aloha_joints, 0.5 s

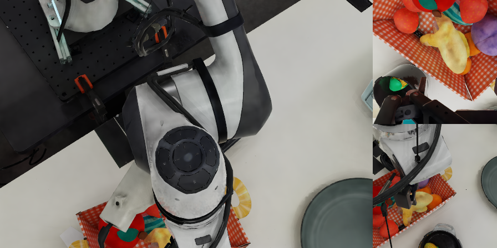R joints 4 16 -18 -121 9 138 -44, 565 -133 180, 2 2 -100, -42 91 1, 88. Camera 714 -257 1049, -33 24 -91, 60 80 0
[0.072, 0.274, -0.316, -2.117, 0.163, 2.411, -0.774, 1.00]

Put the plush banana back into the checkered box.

[0.093, 0.235, -0.336, -2.130, 0.114, 2.365, -0.719, 1.00]
